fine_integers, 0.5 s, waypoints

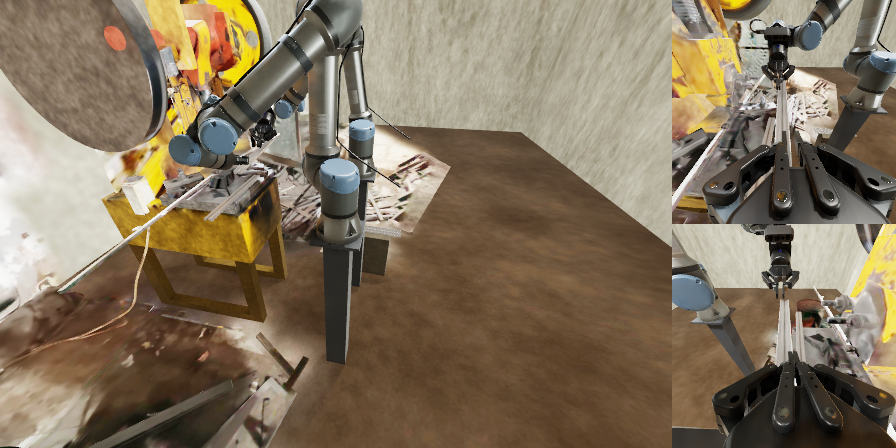R 436 -110 155, -6 86 -51, 100 7 0, 2. L 393 122 168, 7 -90 -44, -100 -7 0, 14. Camera -141 956 527, 17 -81 -57, -98 -21 0
43567,-11038,15453,-15220,-16400,-8670,188,39288,12187,16801,15989,-14854,10043,1448

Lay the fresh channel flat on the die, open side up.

43549,-11052,15469,-15224,-16411,-8672,28,39294,12029,14086,15787,-14726,10255,1426
